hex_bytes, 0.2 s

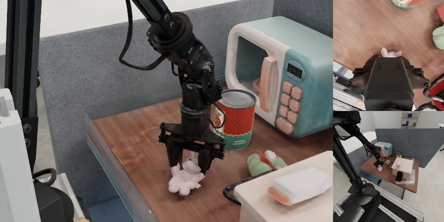R 35 400 521, -2 100 -2, 91 1 -42, 36. Camera 423, 0 51 86, 100 0 0

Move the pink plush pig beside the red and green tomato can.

9237057338147CA73CFFF
